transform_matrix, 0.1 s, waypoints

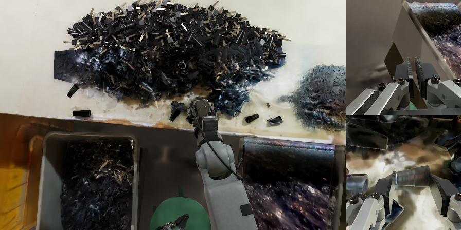R 875 -120 13, 64 9 -76, 21 -98 6, 43. L 459 -113 -44, 56 -57 -59, -39 -82 42, 6. Camera 684 -36 947, 14 0 -99, 9 -100 1
right matrix: 0.735 0.210 0.645 0.875 0.196 -0.976 0.093 -0.120 0.649 0.058 -0.759 0.013; gripper: 0.043
left matrix: 0.729 -0.387 0.564 0.459 0.009 -0.819 -0.573 -0.113 0.684 0.423 -0.594 -0.044; gripper: 0.006

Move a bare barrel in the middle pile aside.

right matrix: 0.734 0.210 0.646 0.876 0.197 -0.976 0.093 -0.119 0.650 0.059 -0.758 0.014; gripper: 0.000
left matrix: 0.722 -0.419 0.550 0.447 -0.003 -0.797 -0.604 -0.134 0.692 0.435 -0.577 -0.050; gripper: 0.000
